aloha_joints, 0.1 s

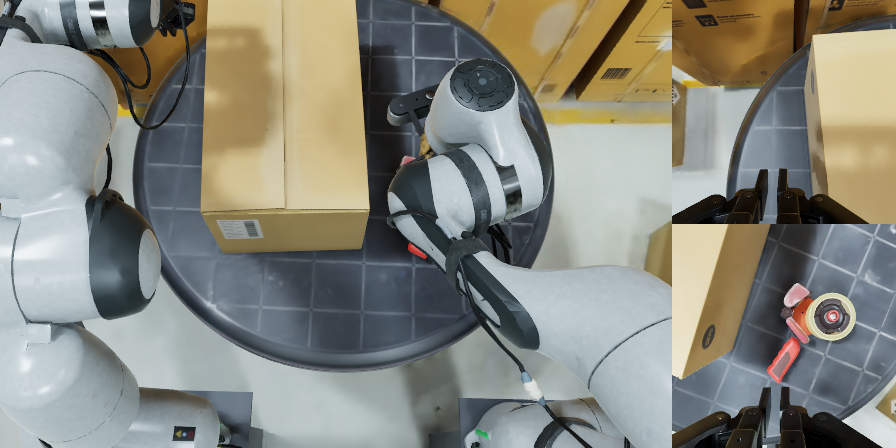R joints 8 -26 17 -142 5 123 1, 395 -124 287, 13 -1 -99, 35 -93 6, 12. L joints -3 11 6 -106 -1 132 4, 681 343 290, 28 1 -96, -1 -100 -2, 13. Camera -15 32 1179, 35 0 -94, 3 -100 1
[-0.048, 0.189, 0.102, -1.849, -0.021, 2.309, 0.068, 0.14, 0.148, -0.460, 0.300, -2.486, 0.089, 2.145, 0.014, 0.13]

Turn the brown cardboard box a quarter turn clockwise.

[-0.037, 0.547, 0.094, -1.344, -0.061, 2.100, 0.060, 0.04, 0.167, -0.237, 0.353, -2.304, 0.094, 2.086, 0.040, 0.03]
